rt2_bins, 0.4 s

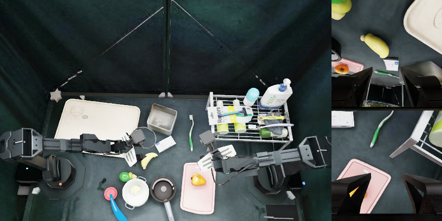R 65 -194 151, 45 8 -89, 45 -88 15, 55. L 97 100 77, 19 -63 -75, 90 42 -12, 55. Camera -297 3 1304, 44 0 -90, 3 -100 1

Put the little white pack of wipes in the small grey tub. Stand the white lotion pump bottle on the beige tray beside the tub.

0 189 91 179 127 135 103 0 149 92 115 186 140 137 0
